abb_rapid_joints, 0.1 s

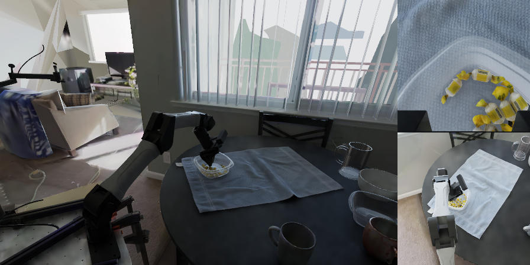R joints 23 156 143 -64 28 74, 532 179 38, 38 -35 -86, -79 -60 -10, 26. Camera 7 -527 587, 50 77 -40, 84 -54 0
MoveAbsJ [23.0,155.9,143.3,-63.6,28.1,73.6], vmax, fine, tool0;
g_MoveTo 25.7;

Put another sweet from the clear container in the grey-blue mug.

MoveAbsJ [23.1,155.9,143.5,-63.3,28.2,73.7], vmax, fine, tool0;
g_MoveTo 25.1;
